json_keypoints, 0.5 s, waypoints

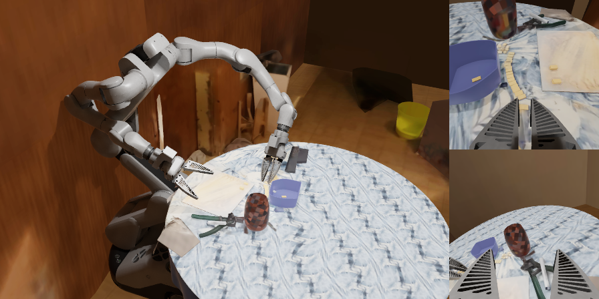R 335 -264 189, 92 -1 -38, -13 -95 -29, 119. L 512 65 18, -10 -65 -76, -99 15 0, 23. Camera 855 -1468 1255, -28 78 -56, 94 34 0
{"right": {"points": [223.5, -262.0, 235.0, 343.8, -198.0, 209.7, 325.3, -329.2, 169.2]}, "left": {"points": [524.5, 142.2, 109.0, 491.2, 67.9, 18.3, 533.2, 61.3, 18.2]}}

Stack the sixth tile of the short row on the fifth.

{"left": {"points": [524.3, 142.1, 109.1, 497.4, 67.0, 18.2, 527.0, 62.4, 18.2]}}
